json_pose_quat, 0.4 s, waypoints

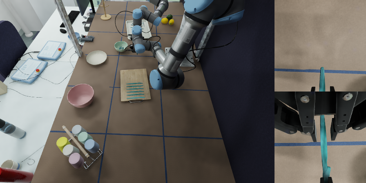R 414 -65 94, 0 0 -100, 100 -1 0, 9. L 412 20 89, 1 -37 -93, 100 3 0, 27. Camera 375 1115 994, 2 -57 -82, -100 -3 0
{"right": {"position": [0.414, -0.065, 0.094], "rotation": [0.002, 0.712, 0.702, 0.000], "gripper": 0.009}, "left": {"position": [0.412, 0.020, 0.089], "rotation": [0.134, 0.685, 0.704, -0.132], "gripper": 0.027}}

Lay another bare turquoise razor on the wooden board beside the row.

{"right": {"gripper": 0.000}, "left": {"position": [0.412, 0.018, 0.090], "rotation": [0.135, 0.682, 0.706, -0.132], "gripper": 0.000}}
